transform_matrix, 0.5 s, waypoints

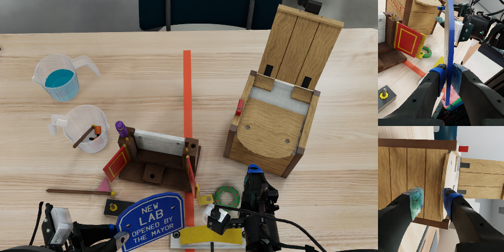R 247 -120 136, 97 4 -23, 23 0 97, 21. L 124 109 178, 40 -90 -18, -81 -43 39, 5. Camera 1 2 865, 43 0 -90, 0 -100 0
right matrix: -0.033 0.229 0.973 0.247 0.999 -0.004 0.035 -0.120 0.012 0.973 -0.229 0.136; gripper: 0.021
left matrix: 0.429 -0.811 0.398 0.124 0.014 -0.435 -0.900 0.109 0.903 0.392 -0.175 0.178; gripper: 0.005

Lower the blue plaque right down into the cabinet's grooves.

right matrix: -0.154 0.550 0.821 0.237 0.985 0.020 0.171 -0.100 0.077 0.835 -0.545 0.156; gripper: 0.022
left matrix: 0.426 -0.811 0.401 0.123 0.015 -0.437 -0.899 0.108 0.905 0.389 -0.174 0.178; gripper: 0.000
